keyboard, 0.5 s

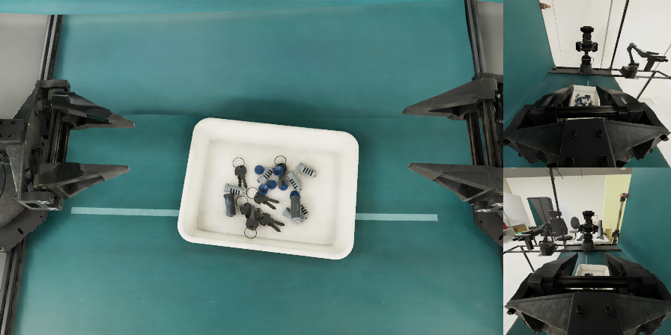R 183 480 180, -100 -6 3, 3 1 100, 61. L -171 511 184, 100 8 0, 0 -5 -100, 52. Camera 797, -2 96 29, 100 2 0

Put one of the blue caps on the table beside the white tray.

L> d95 f40 s1 j33 x19
